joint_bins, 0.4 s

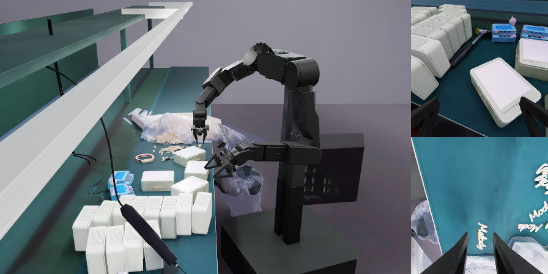R joints -27 61 62 -97 -42 30 61, 287 -327 31, 0 1 -100, 94 -34 0, 31. L joints -5 -6 1 104 4 1 -33, 435 241 120, 92 3 -40, 2 -100 -3, 99. Camera 984 1690 840, -32 -88 -34, -94 34 0

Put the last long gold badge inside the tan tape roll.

129 128 128 130 129 127 126 80 128 128 128 128 128 128 128 253
